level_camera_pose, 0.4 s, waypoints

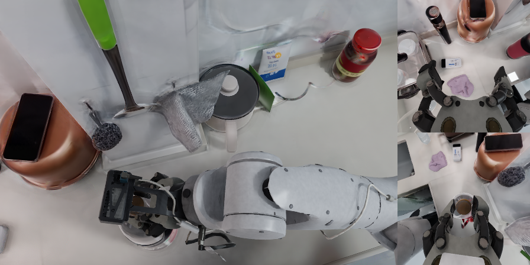R -117 560 99, -78 62 5, 8 1 100, 39. L -472 563 -11, 8 60 80, 99 1 -11, 121. Camera 866, 0 92 39, 100 0 0
R471640275422562505508501600039 L382641247508560580599501489121

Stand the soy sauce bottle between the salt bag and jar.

R510637284420559508510500599000
